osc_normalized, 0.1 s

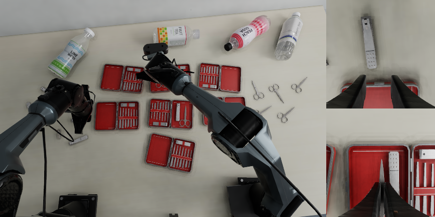R 449 -15 40, 31 -3 -95, -2 -100 3, 5. L 325 263 50, 0 17 -99, 99 -12 -2, 28. Camera 156 -4 702, 24 -1 -97, -9 -100 -1

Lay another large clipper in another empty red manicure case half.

[0.000, 0.002, -0.009, 0.000, 0.000, 0.000, 1.00, -0.005, 0.012, -0.007, 0.000, 0.000, 0.025, 0.45]
